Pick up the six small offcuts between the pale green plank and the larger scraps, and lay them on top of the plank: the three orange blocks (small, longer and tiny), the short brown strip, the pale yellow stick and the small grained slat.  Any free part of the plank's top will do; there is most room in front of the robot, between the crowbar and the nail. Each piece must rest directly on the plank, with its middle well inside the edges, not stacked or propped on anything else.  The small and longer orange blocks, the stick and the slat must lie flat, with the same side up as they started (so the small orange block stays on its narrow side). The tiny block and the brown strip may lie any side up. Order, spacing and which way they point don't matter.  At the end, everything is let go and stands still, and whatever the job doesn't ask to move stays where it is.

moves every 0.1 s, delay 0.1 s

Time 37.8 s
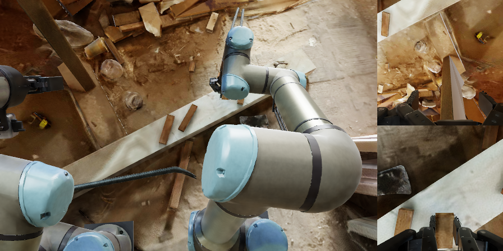C571 R541740364502600492400502509026 L418643325496587550400500492087

R502513497
R501507500
R501503500
hold
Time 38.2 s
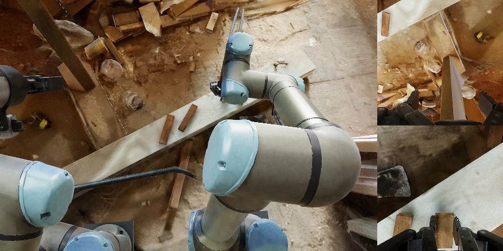C571 R541744363502600492400502509026 L418643325496587550400500492087

hold
R500501500500500500517
R500501500500500500518
R500501500500500500518
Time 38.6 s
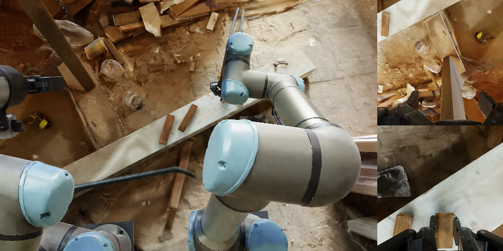C571 R542744363502600493400502509030 L418643325496587550400500492087

R500500499500500500513
R500500500
R500500500
hold
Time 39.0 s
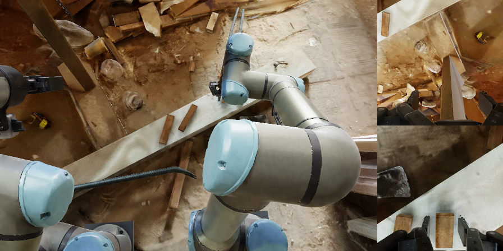C571 R541744363502600492400502509043 L418643325496587550400500492087

hold
R499489503
R498477505
R486477525
R473485544501500499500
R462505560502501498500
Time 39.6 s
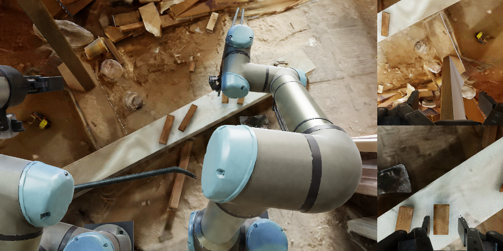C571 R539738368502600493400503509043 L418643325496587550400500492087

R461516561503502497500
R461526562504502497500
R461527562504502497500
R461528560503502497500
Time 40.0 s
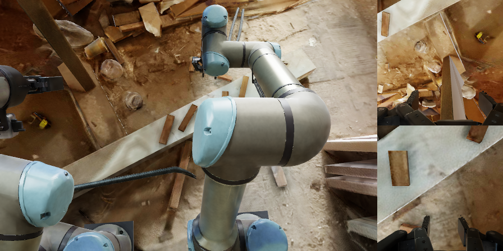C571 R525743390505600497401505511043 L418643325496587550400500492087

R462527558503502497500
R469523548
R474520540
R486511522
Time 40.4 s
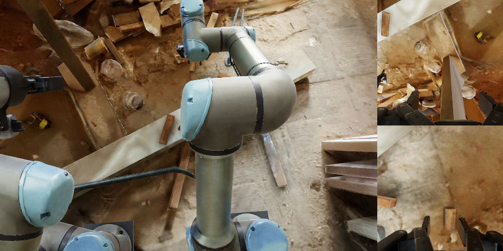C571 R512752410508600500401508514043 L418643325496587550400500492087

R493505509
hold
hold
R501508499
R501516499
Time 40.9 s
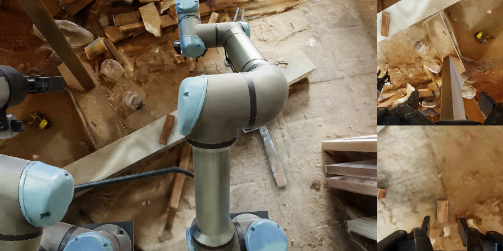C571 R509754414508600500401508513043 L418643325496587550400500492087

R502529500
R503535500
R504532500
R503525500
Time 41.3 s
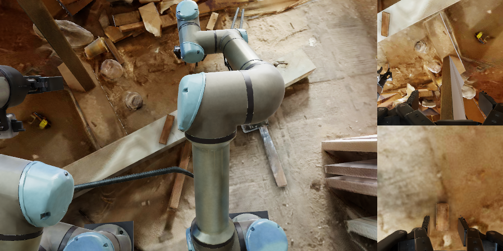C571 R510764414508600500401508513043 L418643325496587550400500492087

R503517500
R502513500
R502507500501500499488
R501503500501500499488
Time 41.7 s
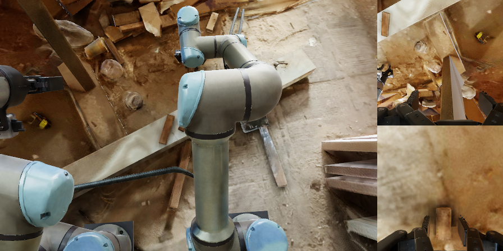C571 R511770414508600500401508513043 L418643325496587550400500492087

R501501500500500500460
R499500500500500500468
R500500500500500500469
R500500501500500500480
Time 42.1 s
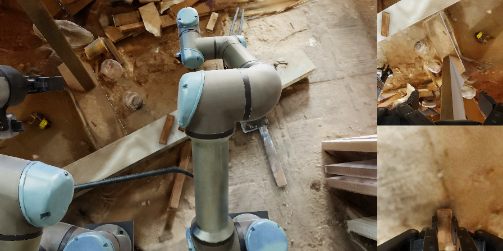C571 R511770414509600500401509513021 L418643325496587550400500492087

R500500500500500500480
R500500500500500500480
hold
hold
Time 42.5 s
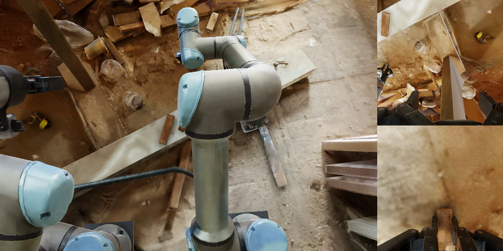C571 R511770414509600500401509514021 L418643325496587550400500492087

hold
R500490500
R499481499
R502465487500497500490
R505457475500494501490
R511455458500488501490
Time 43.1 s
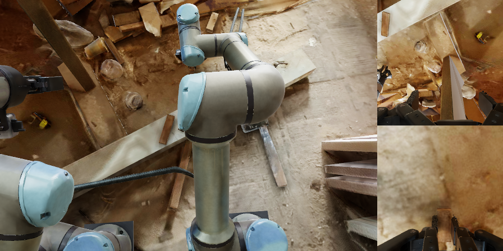C571 R511760410509600500401509510021 L418643325496587550400500492087

R515459450499485502490
R517464442499482502490
R517466441499481502490
R517469440500480502490
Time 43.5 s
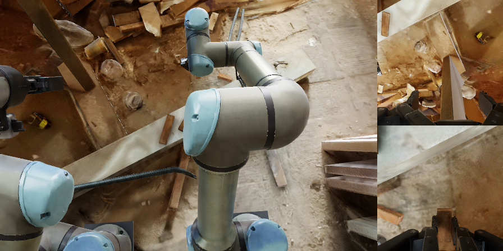C571 R516748392507600500401507492021 L418643325496587550400500492087

R517470440500480502490
R517475440500482503490
R517478440499483502490
R515493449499487502490
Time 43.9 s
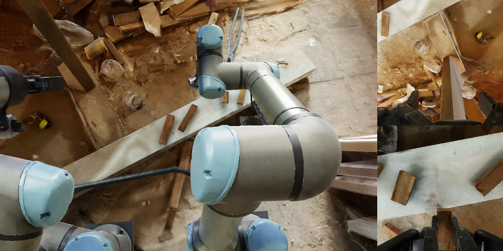C571 R523739370504600501405504468020 L418643325496587550400500492087

R513504458500490501490
R508516477500496501490
R504518489
R500516499
